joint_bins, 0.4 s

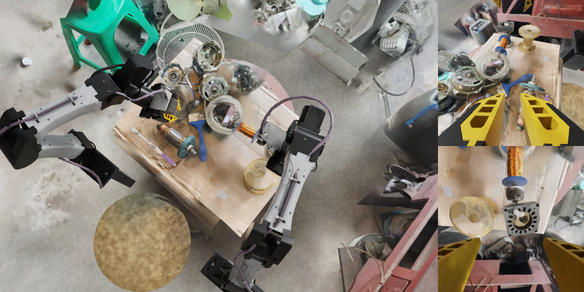R joints 16 117 115 -82 -7 -81, 387 -173 162, 6 16 -99, 99 13 8, 94. L joints -11 71 48 -31 43 44, 272 142 162, 29 -74 -60, -94 -35 -2, 22. Camera 90 -172 1304, 16 13 -98, 63 -77 0

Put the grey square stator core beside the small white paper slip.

130 139 141 124 128 118 255 129 129 129 126 129 131 60
